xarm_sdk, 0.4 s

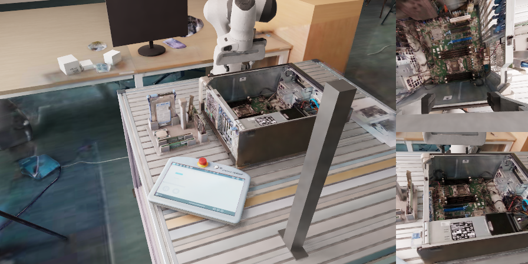R 322 132 244, -24 -7 -97, 51 -86 -6, 78. Camera 1487 402 812, -74 -28 -60, -36 93 0
arm.set_servo_cartesian([321.9, 131.9, 243.8, -176.3, 13.8, 31.8])
arm.set_gripper_position(850)

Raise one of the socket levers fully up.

arm.set_servo_cartesian([326.6, 173.5, 167.0, -172.8, 16.9, 40.9])
